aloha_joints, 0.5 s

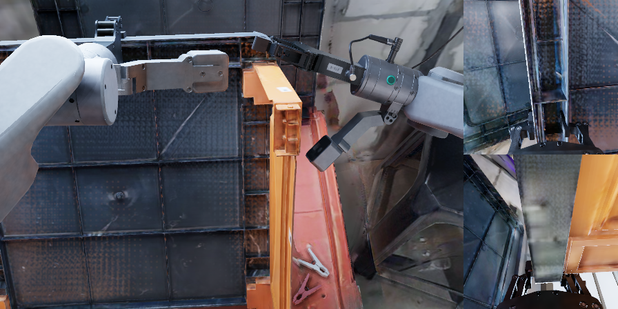R joints 68 41 -104 -64 -50 6 -59, 569 -77 320, 43 87 25, -71 16 69, 34. L joints -85 38 85 -92 4 37 -47, 606 111 320, 68 -20 -71, -68 17 -71, 34. Camera 131 88 914, 44 -12 -89, -26 -96 0
[-1.487, 0.670, 1.477, -1.607, 0.064, 0.638, -0.818, 0.49, 1.192, 0.721, -1.815, -1.111, -0.874, 0.103, -1.033, 0.48]

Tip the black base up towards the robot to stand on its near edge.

[-1.440, 0.834, 1.360, -1.870, 0.150, 0.797, -0.677, 0.00, 1.318, 0.679, -1.797, -1.073, -0.987, 0.143, -1.093, 0.00]
